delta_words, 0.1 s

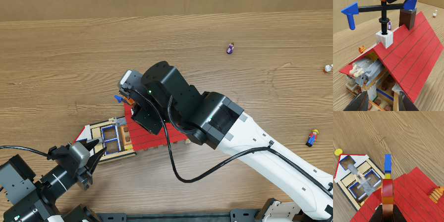R -67 615 236, -61 72 34, 48 0 88, 8. L -159 660 145, 65 28 71, 74 1 -67, 25. Camera 906, 0 94 34, 100 0 0

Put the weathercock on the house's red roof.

R left 1 down 7 away 1 tipaway 0 close 8 L open 1
